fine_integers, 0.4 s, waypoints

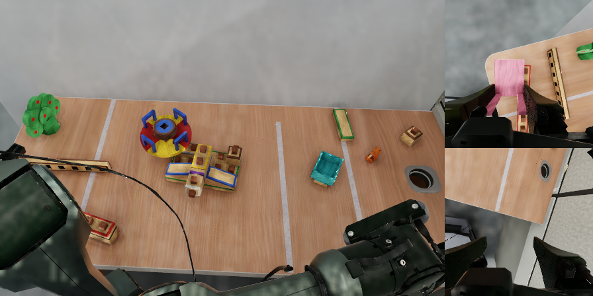R 58 -319 143, 14 -45 -88, 28 -84 47, 85. L 174 410 108, 5 27 -96, 97 -24 -2, 51. Camera -112 -31 712, 58 3 -81, 6 -100 0
5816,-31929,14321,26205,4234,969,8538,17416,40980,10771,-23233,-18078,-2997,5115

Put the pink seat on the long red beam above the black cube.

5832,-31921,14342,26203,4233,972,8602,17356,41889,10192,-23430,-17915,-3117,991
